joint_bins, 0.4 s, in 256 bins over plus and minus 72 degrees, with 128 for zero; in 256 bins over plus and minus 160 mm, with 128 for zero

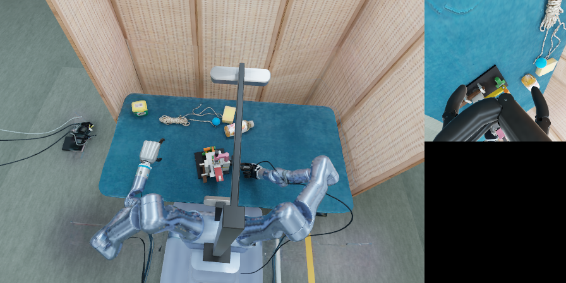R joints 52 -81 9 -94 -3 21 34, 363 -87 70, 45 89 9, 52 -18 -84, 88, tips -41 83 131, -51 153 137, -53 87 95, -55 85 65, -70 83 53. L joints 21 -100 -55 -95 -50 -36 190, 369 316 178, 37 -51 -77, 86 -11 49, 87, tips 29 82 135, 43 154 140, 38 76 82, 48 74 63, 62 70 51. Camera -155 32 1297, 47 2 -88, 8 -100 2

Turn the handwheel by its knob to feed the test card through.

131 128 128 131 130 125 129 254 128 128 128 128 128 128 128 128 128 128 128 128 128 128 128 128 128 128 128 128 128 128 243 128 127 128 128 128 128 128 128 128 128 128 128 128 128 128
